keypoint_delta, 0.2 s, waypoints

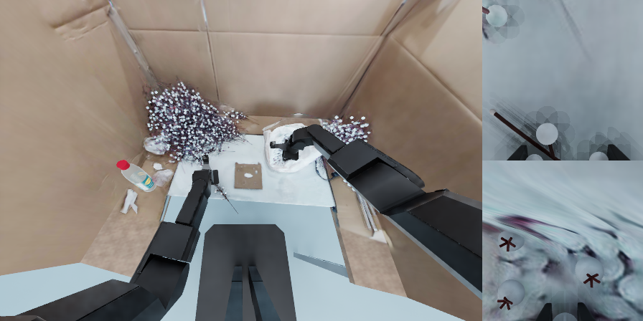R 231 615 360, -9 100 1, 20 0 98, 14. L -157 656 262, -4 94 34, 99 0 12, 43. Base. Camera 676, 0 87 49, 100 0 0

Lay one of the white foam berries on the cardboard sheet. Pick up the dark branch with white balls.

R499494502502501504501501495 L500500500496500499505500500 B500500500
